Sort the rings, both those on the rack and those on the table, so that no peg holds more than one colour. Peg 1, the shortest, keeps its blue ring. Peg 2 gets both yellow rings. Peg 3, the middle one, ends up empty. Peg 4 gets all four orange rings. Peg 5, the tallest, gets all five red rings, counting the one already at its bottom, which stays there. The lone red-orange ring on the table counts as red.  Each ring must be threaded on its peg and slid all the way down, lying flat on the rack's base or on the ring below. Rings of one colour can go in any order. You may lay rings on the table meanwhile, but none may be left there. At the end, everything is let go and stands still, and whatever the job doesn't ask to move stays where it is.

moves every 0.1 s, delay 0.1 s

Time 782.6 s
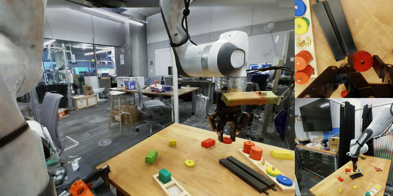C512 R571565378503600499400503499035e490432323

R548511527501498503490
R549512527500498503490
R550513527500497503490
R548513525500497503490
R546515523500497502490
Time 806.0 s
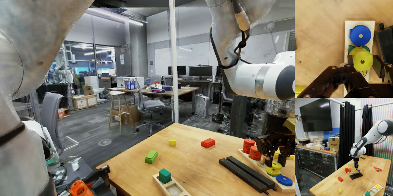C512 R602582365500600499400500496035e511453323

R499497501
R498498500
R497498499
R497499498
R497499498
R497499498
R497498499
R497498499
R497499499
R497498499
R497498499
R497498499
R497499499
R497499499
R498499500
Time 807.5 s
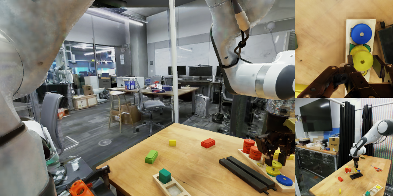C512 R602581366500600500400500497035e511453323

R499501500
R500503501
R501504501
R501503501
R502503501
R502503501
R502503501
R502503501
R502503501
R502503501
R502503501
R502503501
R502503501
R502502501
R503501501
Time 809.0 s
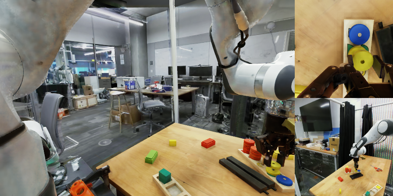C512 R601582365499600499400499497035e511453323

R503500501
R503500501
R503500501
R503500501
R503500501
R503500501
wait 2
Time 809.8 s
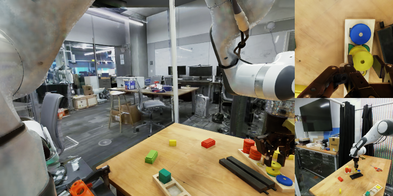C512 R602582366500600500400500497035e511453323

hold
hold
R500502500
R500505500
R500504500
R501503500
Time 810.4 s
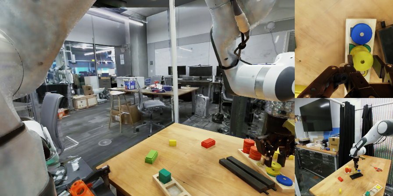C512 R602583366500600500400500497035e511454323

hold
hold
R500501500
R500502500
hold
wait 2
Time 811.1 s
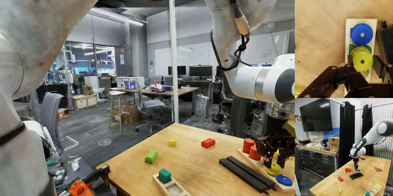C512 R602583366499600500400499497035e512454324

hold
R501502500
R501504501
R501506501
R500506501
R500504501500500500526
R499501500500500500526
R499500500500500500526
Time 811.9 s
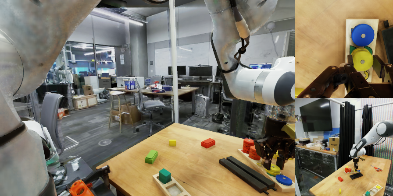C512 R602585366500600500400500497042e512455324

R499500500500500500520
R499500499500500500512
hold
hold
hold
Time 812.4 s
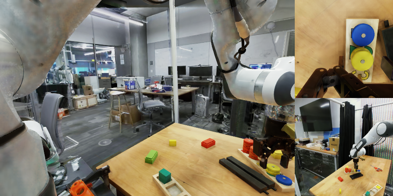C512 R602585366500600500400500497062e512454324

R497487499
R495474498499500501500
R495457503
R494443507
R494436521
R495435533500501501500
R493443537
